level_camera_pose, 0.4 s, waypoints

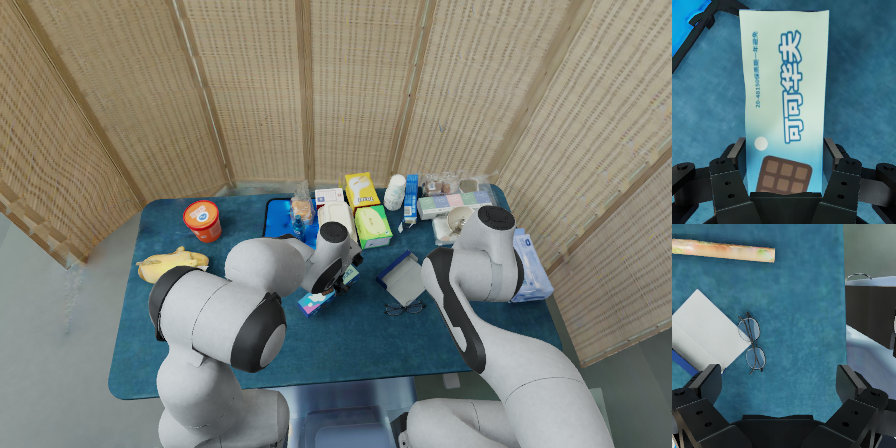R 319 930 400, 0 100 -2, -4 -2 -100, 85. L 17 1134 496, 0 100 1, 66 1 -75, 53. Camera 1225, 2 84 54, 100 -3 0
R580733350500600498496498400085 L504783374500600501566501425053

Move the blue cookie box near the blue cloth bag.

L505787383500600499534499406053
